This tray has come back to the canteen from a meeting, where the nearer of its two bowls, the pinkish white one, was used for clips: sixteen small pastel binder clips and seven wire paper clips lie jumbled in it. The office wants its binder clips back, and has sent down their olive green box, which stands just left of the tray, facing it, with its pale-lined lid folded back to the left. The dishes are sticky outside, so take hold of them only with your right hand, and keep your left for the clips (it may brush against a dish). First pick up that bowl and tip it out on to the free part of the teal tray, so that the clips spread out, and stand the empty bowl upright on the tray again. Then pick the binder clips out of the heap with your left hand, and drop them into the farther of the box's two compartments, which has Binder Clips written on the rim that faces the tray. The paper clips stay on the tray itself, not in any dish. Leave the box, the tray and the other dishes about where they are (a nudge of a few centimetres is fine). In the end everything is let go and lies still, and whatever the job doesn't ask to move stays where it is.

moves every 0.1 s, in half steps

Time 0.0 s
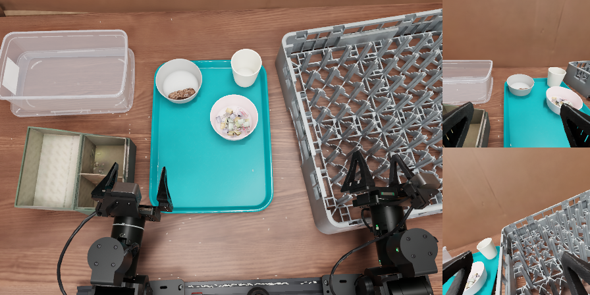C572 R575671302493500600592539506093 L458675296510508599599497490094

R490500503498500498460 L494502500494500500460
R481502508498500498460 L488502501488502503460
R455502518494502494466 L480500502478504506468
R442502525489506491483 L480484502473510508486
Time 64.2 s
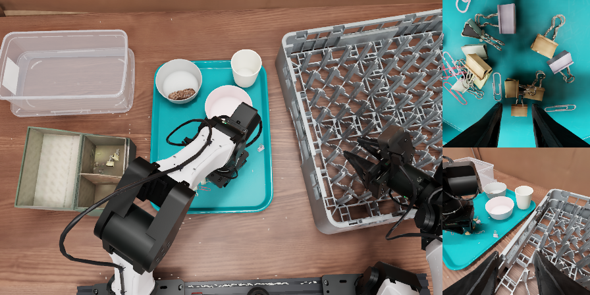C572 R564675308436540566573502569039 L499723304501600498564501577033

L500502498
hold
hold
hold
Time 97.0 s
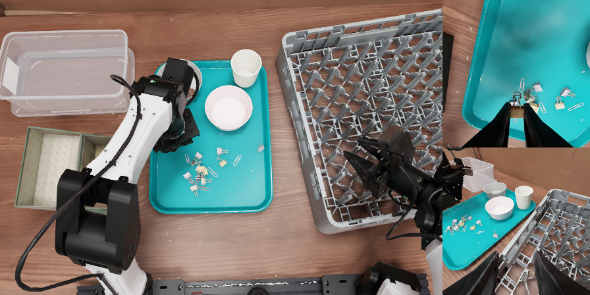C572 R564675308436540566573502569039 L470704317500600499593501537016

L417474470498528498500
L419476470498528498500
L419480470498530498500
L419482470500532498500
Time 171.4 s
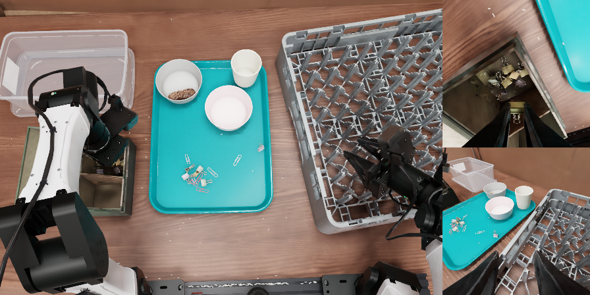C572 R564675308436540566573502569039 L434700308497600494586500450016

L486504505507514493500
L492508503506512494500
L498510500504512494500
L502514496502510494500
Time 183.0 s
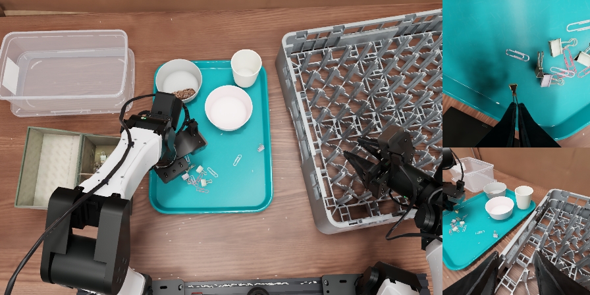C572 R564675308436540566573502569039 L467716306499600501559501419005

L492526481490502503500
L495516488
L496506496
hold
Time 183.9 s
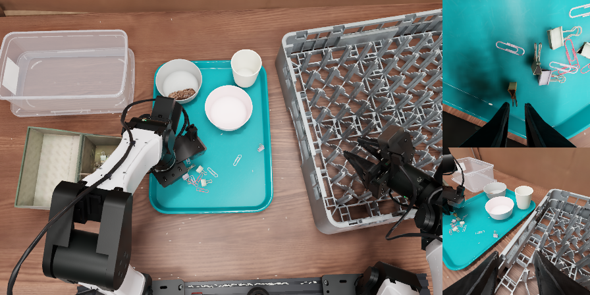C572 R564675308436540566573502569039 L466719304498600498558499419026

L502500500500500500516
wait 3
L502494500
L502486502
L504466504
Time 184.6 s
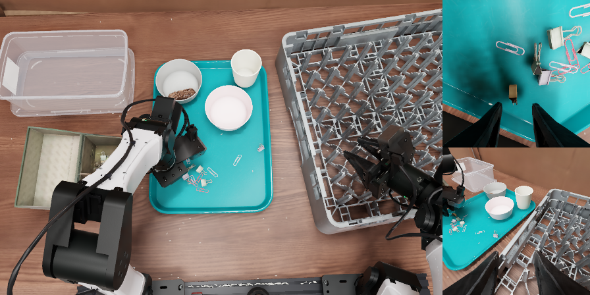C572 R564675308436540566573502569039 L466719303497600496558498419034

L507446509
L510448521508500497500
L511456533514500497500
L510464527514500497500
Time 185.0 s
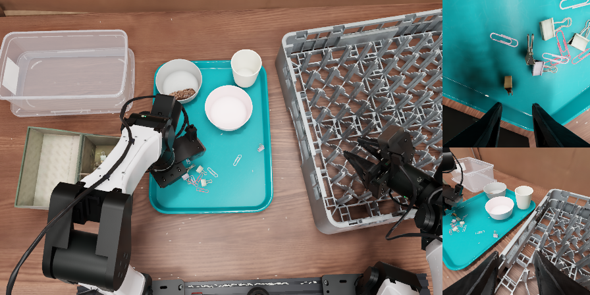C572 R564675308436540566573502569039 L466717302497600493558496419034

L510466523512500497500
L510468523512500497500
L508468523512500497500
L508472521512498497500
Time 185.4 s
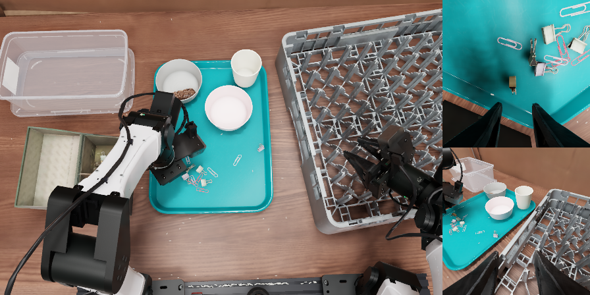C572 R564675308436540566573502569039 L466714304497600496558499419034

L505482512506500498500
L504494504
hold
hold
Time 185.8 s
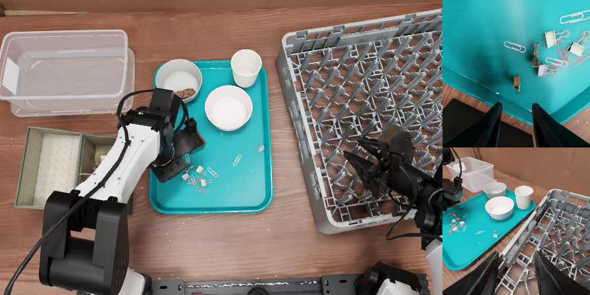C572 R564675308436540566573502569039 L466712306498600498558500419034

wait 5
L504508500500496500495
L504514502500494500495
L506526502498490500494
L508540503498486500500
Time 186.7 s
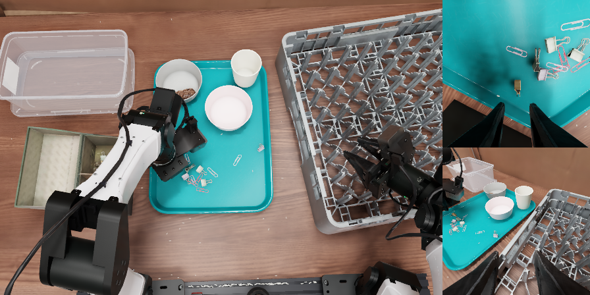C572 R564675308436540566573502569039 L467713307499600500561501420028

L506540496494488502500
L501544486492492503500
L497542484492496503500
L495546482492498503500
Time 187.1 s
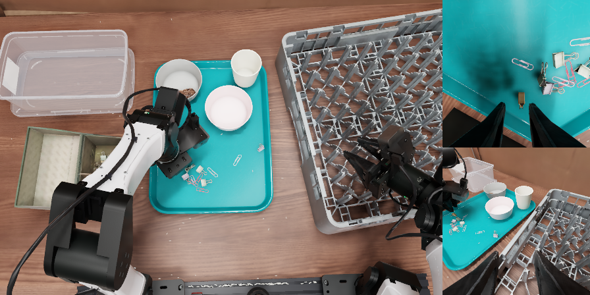C572 R564675308436540566573502569039 L469715309499600502564502423027

L494544474490498503500
L492542473488500503500
L492542473490500503500
L490544475490500503500
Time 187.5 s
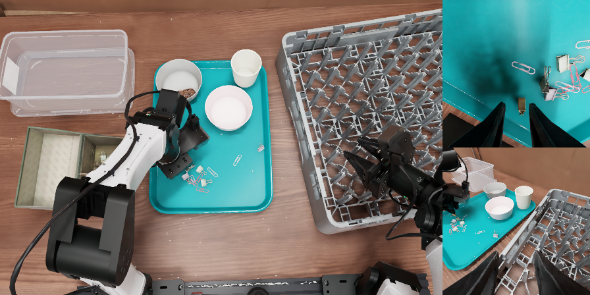C572 R564675308436540566573502569039 L469718310499600502564502423027

L490546473488500503500
L490542473488500503500
L490536473490500503500
L490530473490500503500
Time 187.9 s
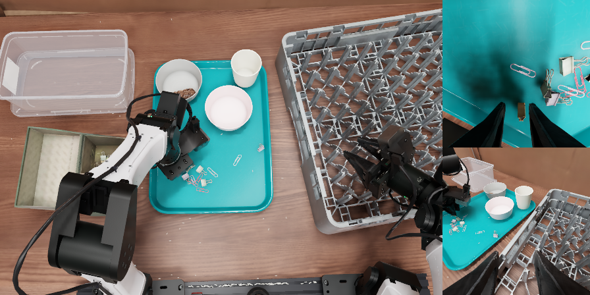C572 R564675308436540566573502569039 L469720309499600502564502423027

L490528475490500503500
L490528475490500503500
L490528475490500503500
L490522479492500503500
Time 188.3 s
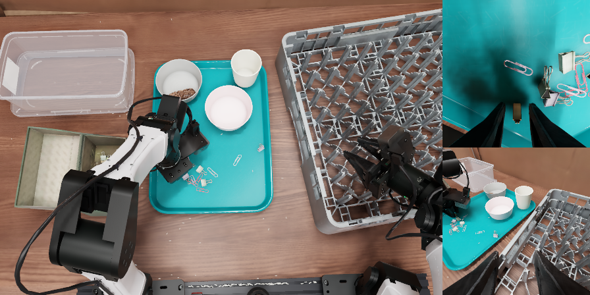C572 R564675308436540566573502569039 L468723307499600499564500423027

L493512489
L496504496
hold
hold
L498502500500500500495
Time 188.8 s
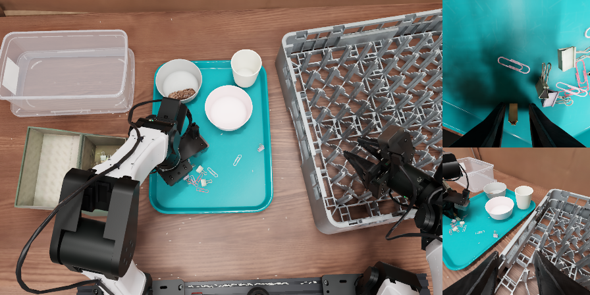C572 R564675308436540566573502569039 L468724306498600498564499423026

L498500500500502500495
L498500500500502502493
L498500500500500500493
L498500500500500500493
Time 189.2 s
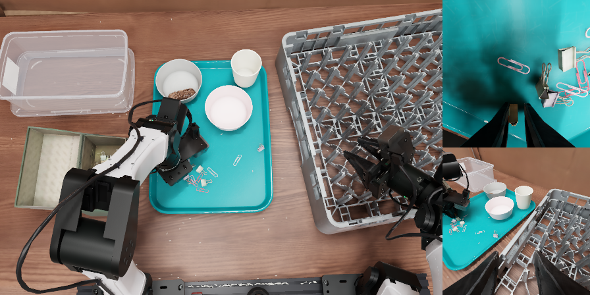C572 R564675308436540566573502569039 L468724306498600498564499423017

L498500500500500500493
L498500500500500500494
L498500500500500500495
L498500500500500500495
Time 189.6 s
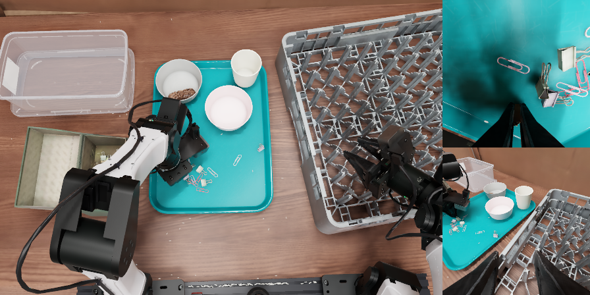C572 R564675308436540566573502569039 L468724306498600498563499423008

L498500500500500500495
L498500500500500500495
L498500500500498500495
L500500500500498500507
L500478506
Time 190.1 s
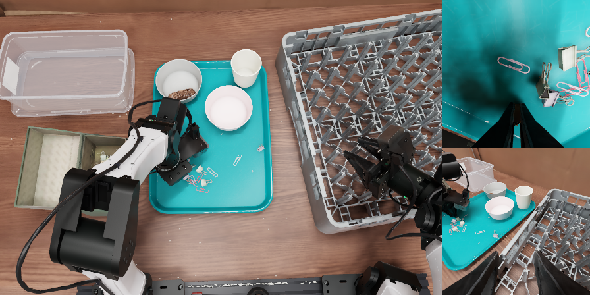C572 R564675308436540566573502569039 L468724306498600498563499423008

L501458510
L491428517502488500500
L485400535510476499500
L469394541516462499500
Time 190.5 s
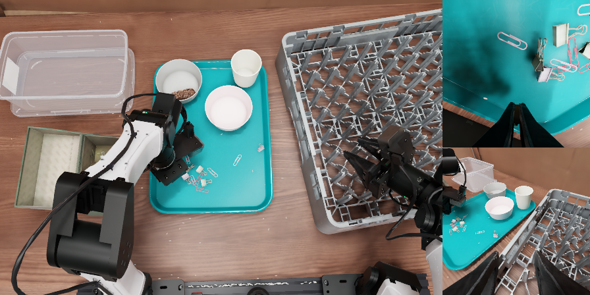C572 R564675308436540566573502569039 L465717303497599490568495427008

L459398541520454498500
L451412534518448499500
L448420530514446501500
L448426528514446501500
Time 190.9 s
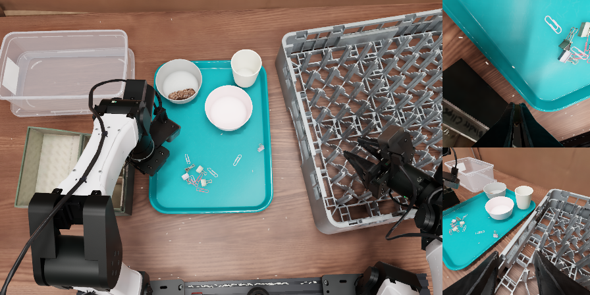C572 R564675308436540566573502569039 L455707305498600491584497446008

L448430528516446501500
L442436527516446501500
L438440527516444501500
L434450525514446501500
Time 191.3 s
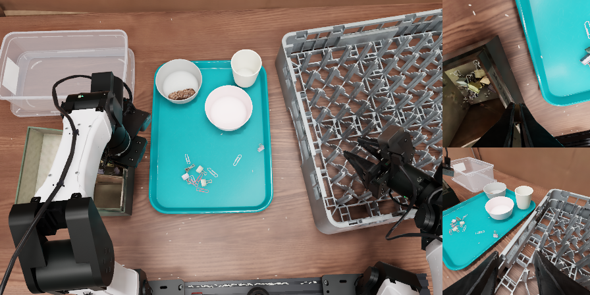C572 R564675308436540566573502569039 L444702306499600492596498472008

L438458523514452501500
L454466522512462501500
L468480521510472501500
L476492520508478499500
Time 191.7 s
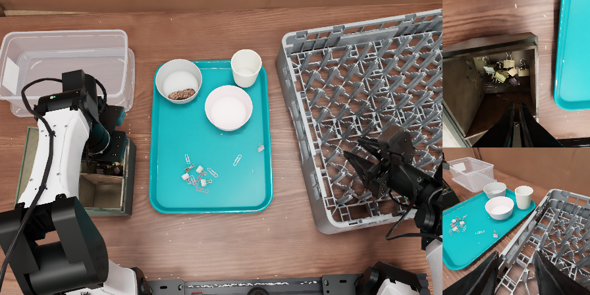C572 R564675308436540566573502569039 L435700307500600494600500490008

L479500518506482500500
L483504517506484500500
L487504517506488500500
L491502513506490500500
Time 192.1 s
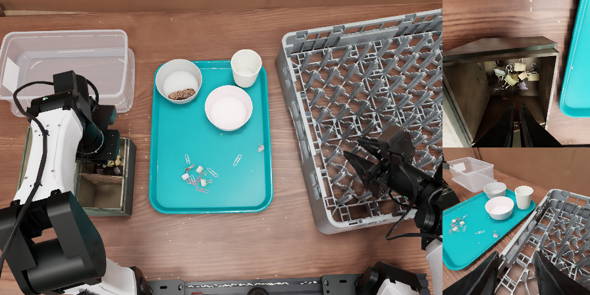C572 R564675308436540566573502569039 L432702308499600496600500497008

L491506509504490500500
L493508507502490498500
L494512502500490498500
L498508502500492498500
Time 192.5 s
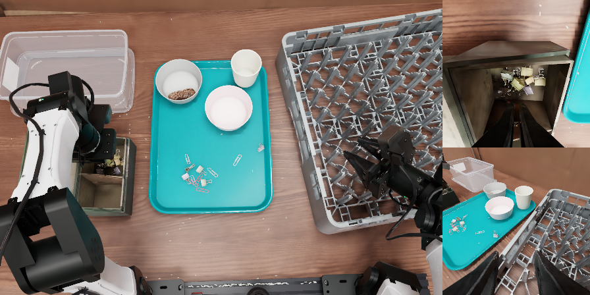C572 R564675308436540566573502569039 L430703309499600497600501500008

L502504502500494498500
L504500502
L504500502
L504500504
L504500504
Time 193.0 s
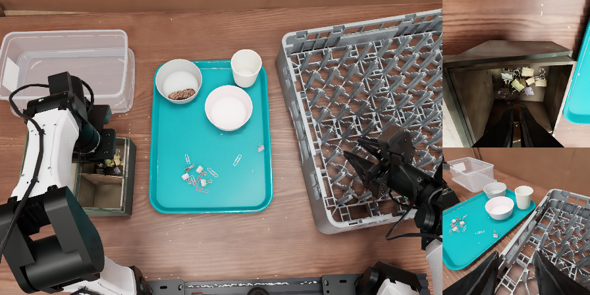C572 R564675308436540566573502569039 L430704308499600496600501501008

L504500502
L504498504
L502498502
hold
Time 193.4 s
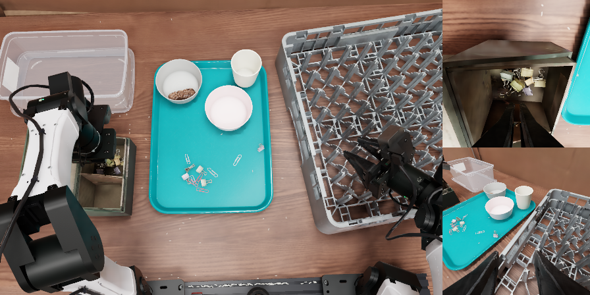C572 R564675308436540566573502569039 L430704308500600496600500503008

hold
hold
L500498502502500500525
L500498502502500500525
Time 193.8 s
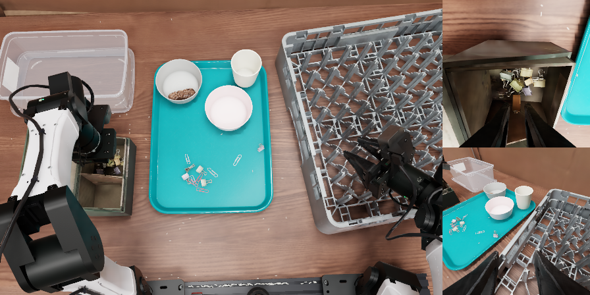C572 R564675308436540566573502569039 L430704309500600496600500503018

L500498502500500500514
hold
hold
hold
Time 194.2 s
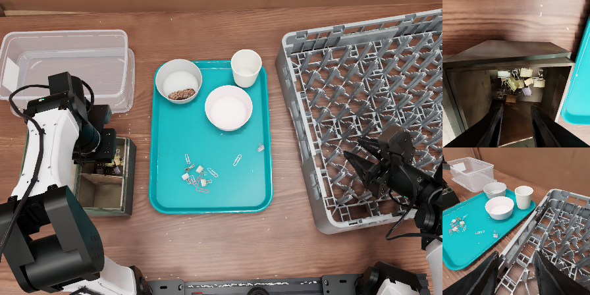C572 R564675308436540566573502569039 L430704309501600496600500503032

L508476501500492500500
L518454501500486500500
L543452507504474502500
L567458515510468503500
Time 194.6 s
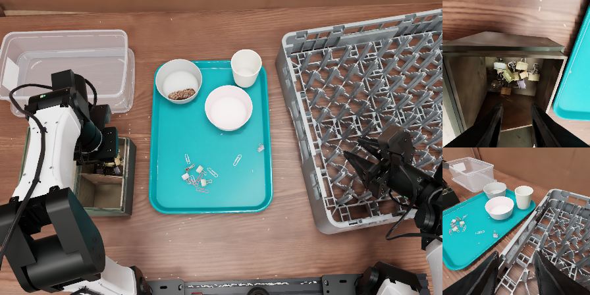C572 R564675308436540566573502569039 L434701308501600493599500511032

L579466512510466503500
L583478503508460503500
L582494495504454502500
L569502486500458500500
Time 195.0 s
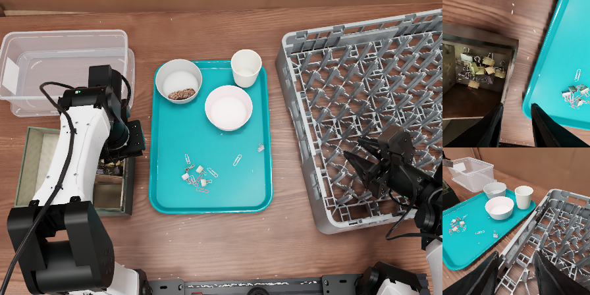C572 R564675308436540566573502569039 L447700309501600495596501526032

L569508488502454500500
L572512492504452502500
L563510491502458502500
L563512491502456502500
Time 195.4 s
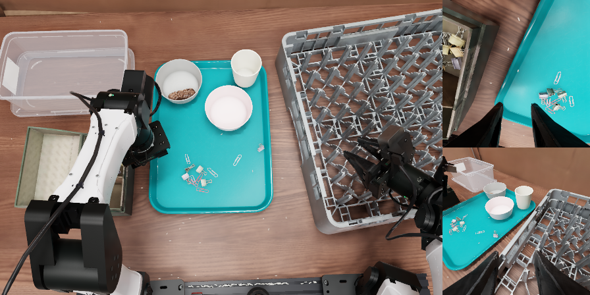C572 R564675308436540566573502569039 L458703308501600496589501545032

L568516493502454502500
L559518489500460502500
L563522487498458502500
L567530487498456502500
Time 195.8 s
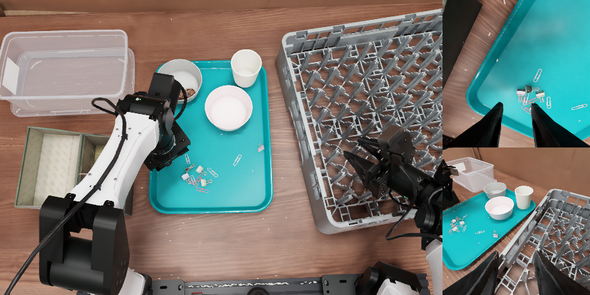C572 R564675308436540566573502569039 L469704309502600499580499561032

L561532487496460502500
L559536483494462502500
L557536485496462502500
L549546486496466502500
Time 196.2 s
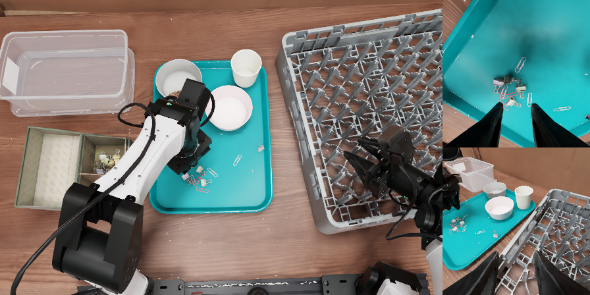C572 R564675308436540566573502569039 L480709308503600499568498573032

L533554485494470502500
L513544485494478504500
L503542484494486504500
L501538488496492504500
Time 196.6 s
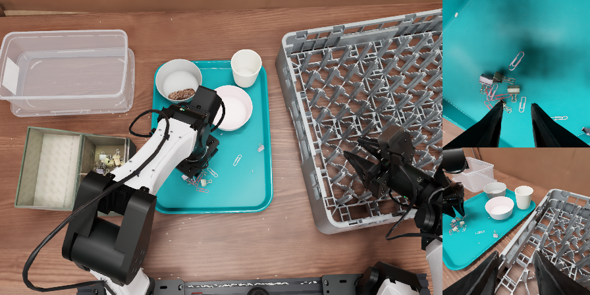C572 R564675308436540566573502569039 L484715308503600499559499580032

L499538486496496504500
L497532484494498504500
L497526486496500504500
L497524488
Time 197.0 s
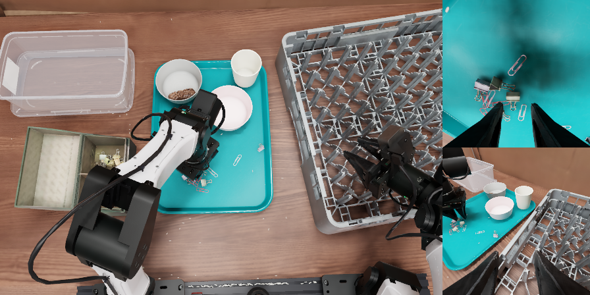C572 R564675308436540566573502569039 L484719308503600499558499582032

L495528488496502504500
L493528487494502504500
L493530489494502504500
L493524489496502504500
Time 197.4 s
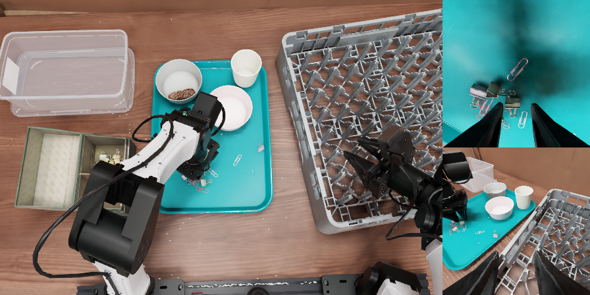C572 R564675308436540566573502569039 L484721308503600499558499582032

L493518489
L493512487
L493510489
L493510491
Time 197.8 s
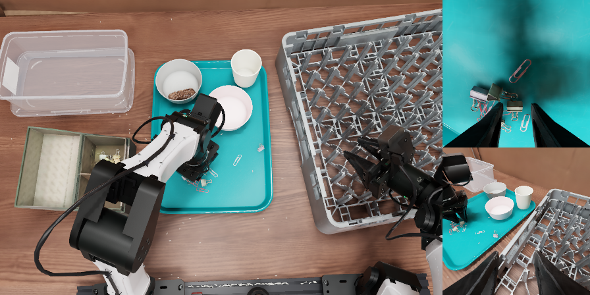C572 R564675308436540566573502569039 L483723307503600498558500582032

L495508492
L496506494
L496504498
hold
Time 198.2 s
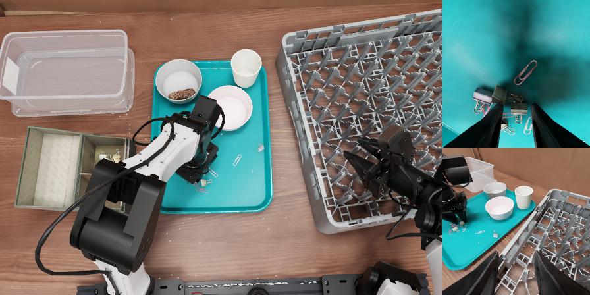C572 R564675308436540566573502569039 L483723306502600497558501582032

hold
hold
hold
hold
L502500500500502500495
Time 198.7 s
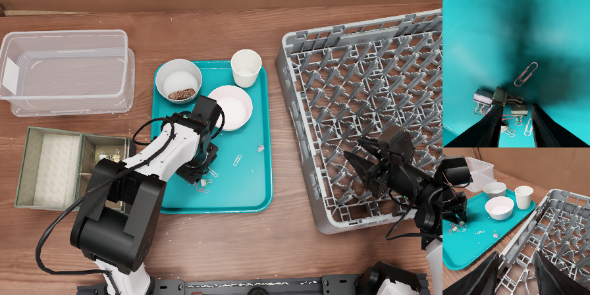C572 R564675308436540566573502569039 L483724306501600497558502582031

L502500500500502500495
L502500500500500500493
L502498500500500500493
L502498500500500500493
